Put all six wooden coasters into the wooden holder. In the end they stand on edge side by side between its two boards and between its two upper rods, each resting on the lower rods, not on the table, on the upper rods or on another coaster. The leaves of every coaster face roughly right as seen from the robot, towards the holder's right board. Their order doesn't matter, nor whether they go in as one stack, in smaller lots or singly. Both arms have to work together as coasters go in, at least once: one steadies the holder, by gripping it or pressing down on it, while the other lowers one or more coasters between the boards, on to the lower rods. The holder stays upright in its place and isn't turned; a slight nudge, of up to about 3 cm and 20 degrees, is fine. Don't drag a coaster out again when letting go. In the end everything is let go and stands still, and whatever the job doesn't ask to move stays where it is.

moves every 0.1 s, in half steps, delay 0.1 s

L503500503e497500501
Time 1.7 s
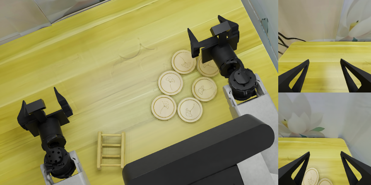C580 R546770348463534586592499540089e602763199 L433779299465539585592500538089e500762155

L514492514502506501500e494502504
L529488529503512499500e485506509
L546482545504518500500e474510515
L561478558504522500500e466514520
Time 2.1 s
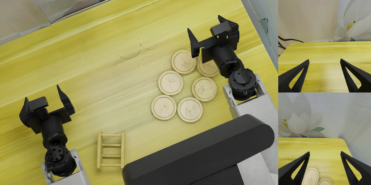C580 R546770348463534586592499540089e602763199 L436778302469539587594500534089e498763156

L573476563504526500500e458516524
L583474565504532502500e450516527
L594472565504536502500e444516531
L602472562501538503500e438516535
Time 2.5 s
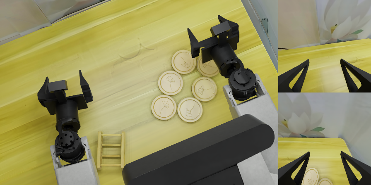C580 R546770348463534586592499540089e602763199 L452774314487538592599498515089e490766161

L611474557500540504500e432516539
L615478548500542506500e429512542
L617484538497544507500e424510542
L616492524496544509500e421506543
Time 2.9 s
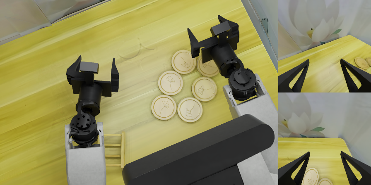C580 R546770348463534586592499540089e602763199 L476771324513539591599500486089e478768168

L611498514495544511500e419502544
L604508500493544512500e417498543
L596518488490542513500e417494543
L587524478489542515500e417490543
